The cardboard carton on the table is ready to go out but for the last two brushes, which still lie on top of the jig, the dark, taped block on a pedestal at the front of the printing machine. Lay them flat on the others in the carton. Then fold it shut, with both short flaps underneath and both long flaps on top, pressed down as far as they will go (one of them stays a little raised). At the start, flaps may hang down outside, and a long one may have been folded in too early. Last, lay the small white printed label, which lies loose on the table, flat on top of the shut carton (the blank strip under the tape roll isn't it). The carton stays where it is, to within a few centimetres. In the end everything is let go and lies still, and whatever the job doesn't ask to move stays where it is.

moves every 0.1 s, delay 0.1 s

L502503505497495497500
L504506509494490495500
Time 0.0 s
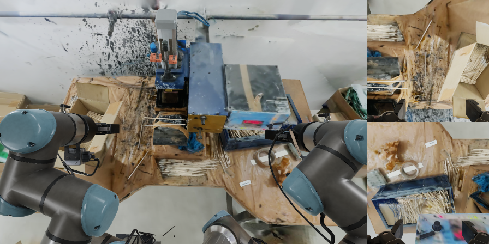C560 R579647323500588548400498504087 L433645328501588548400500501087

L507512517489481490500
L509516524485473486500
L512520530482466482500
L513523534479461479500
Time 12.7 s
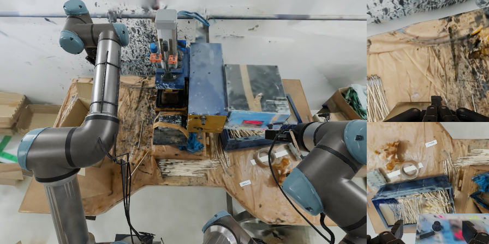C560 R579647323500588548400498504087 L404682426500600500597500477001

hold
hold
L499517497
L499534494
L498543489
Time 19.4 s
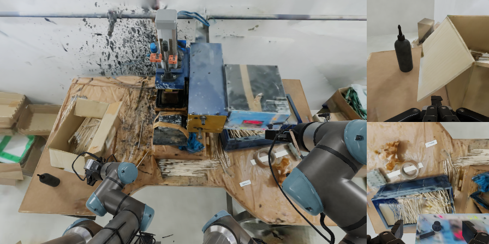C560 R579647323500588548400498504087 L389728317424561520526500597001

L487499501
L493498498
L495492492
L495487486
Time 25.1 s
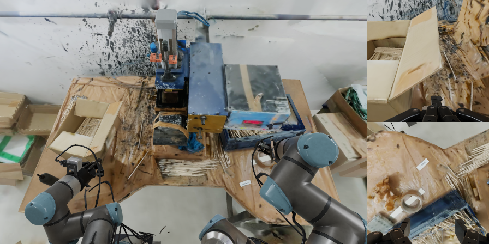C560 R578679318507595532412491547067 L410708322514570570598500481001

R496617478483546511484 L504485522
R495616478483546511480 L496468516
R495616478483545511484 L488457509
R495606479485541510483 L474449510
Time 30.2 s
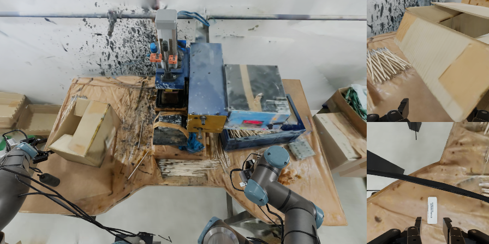C560 R576735308500600500470500595035 L336732351556558559573500432080

L484490505
L479485505
L476481505
L473468506
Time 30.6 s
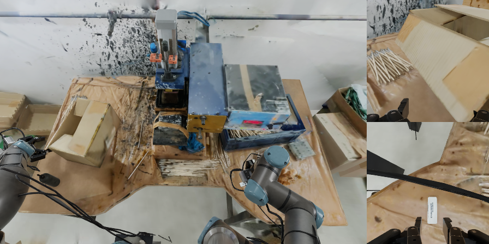C560 R576735308500600500470500595035 L333729352556558559573500432080

L471457507
L478442506
L485429504
L502422501
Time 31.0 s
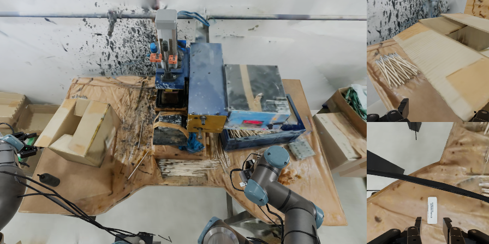C560 R576735308500600500470500595035 L327721354556558559573499432080

L516420498500500502500
L534428498502500503500
L549436500503500504500
L562452503504500505500
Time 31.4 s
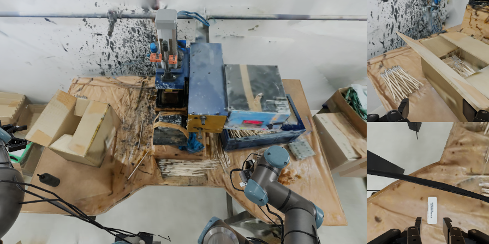C560 R576735308500600500470500595035 L330702354555559559573501432080

L570464507505500506500
L574486505506500507500
L575503501506500507500
L565523495506500507500
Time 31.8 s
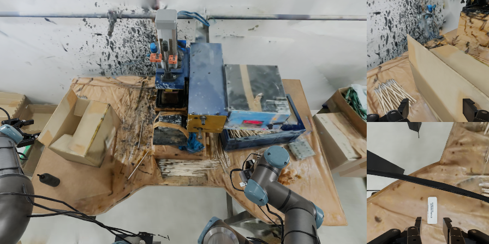C560 R576735308500600500470500595035 L343694355553559561573506432080

L555537491506500506500
L537537492505500505500
L523532494504500504500
R499508500500499500495 L510517495502500502500
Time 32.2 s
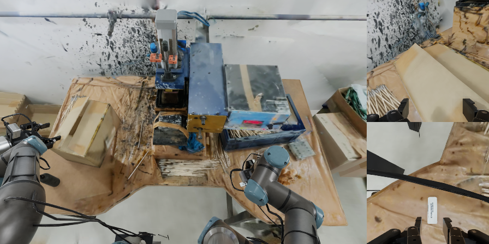C560 R576735308500600500470500595035 L359701354549558564572514432080

R499516500500499500495 L501504496
R498524501500498500491 L488488489
R498530501500498500491 L477475482
R498529501500498500493 L458461471
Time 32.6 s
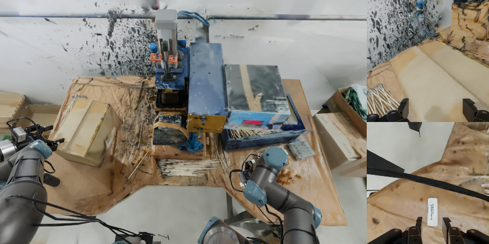C560 R576738308500600500470500595032 L359703352549558565572515432080

R499526501 L445450462
R499522500 L438450457501500501506
R500518500 L436452454501500501506
R500513500 L450463463501500501508
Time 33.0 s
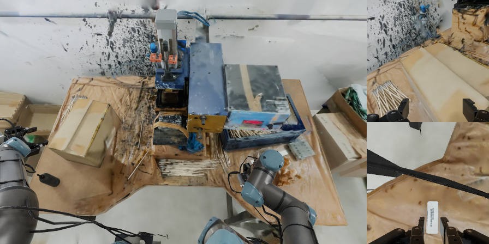C560 R575745308500600500468500595026 L347693345549558565572515432080

R500508500 L464474473500500500508
R500505500 L479485484500500500505
R500502500 L488492491
L494496496
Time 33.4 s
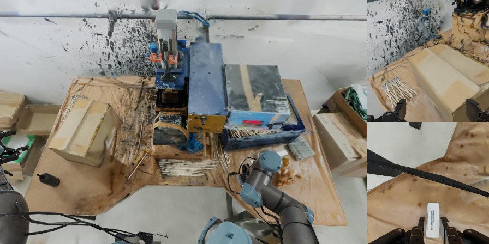C560 R575747308500600500468500595026 L338686337549558565572516432087

L497498498
L499499499
hold
hold
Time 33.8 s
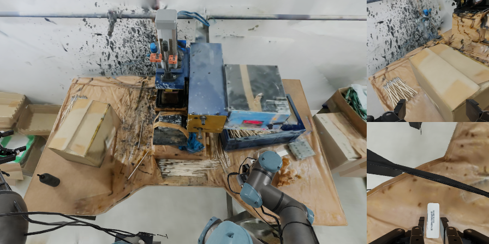C560 R575747308500600500468500595026 L337685337549558565572516432087

hold
R500501500
R500502500
hold
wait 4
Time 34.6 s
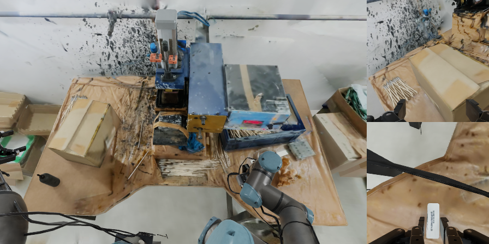C560 R575748308500600500468500595026 L336685337549558565572516432087

hold
R500500500500500500491
R500500500500500500491
R500500500500500500491
hold
R500500500500500500495
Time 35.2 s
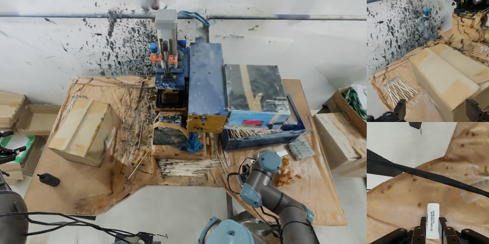C560 R575748308500600500468500595020 L336685337548558565572516432087

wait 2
R500488500
R500475500
R489457495500498500500
R479443491501497500500
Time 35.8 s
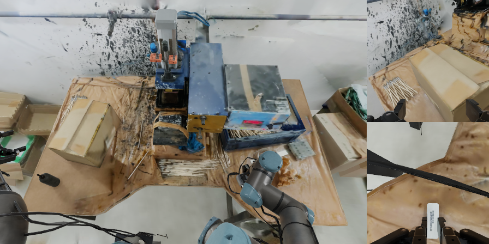C560 R575746308500600499468501595018 L336685337548558565572516432087

R454446479501494500500
R433453468501492500500
R416463459500490500500
R405471453500488500500
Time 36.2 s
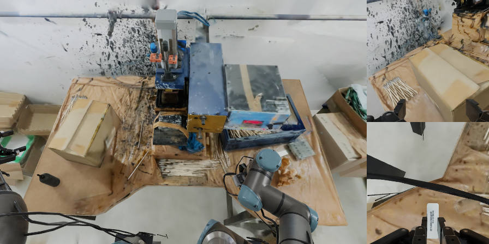C560 R566733304500600500464500593018 L337685337548558565572516432087

R398477451500487500500
R395480451500487500500
R392481456500486500500
R390480461500486500500
